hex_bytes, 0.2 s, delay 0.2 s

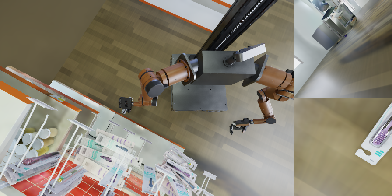R -265 1673 227, 11 97 20, 78 4 -62, 60, tips -95 -72 151, -110 -133 154, -86 -152 152, -37 -90 44, -19 -109 35. L 1021 1543 -101, 26 37 -89, -96 9 -25, 85, tips -95 67 155, -128 156 153, -104 176 151, -37 91 42, -19 109 35. Base. Head 24 29. Camera 1605, 0 98 18, 100 0 0

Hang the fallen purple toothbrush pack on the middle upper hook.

7F48188467FF7F9803A818008008008008008008008008008008008008008008007DF80080D8008008006FF800800800800800800800800800800800800800800800800800800800800
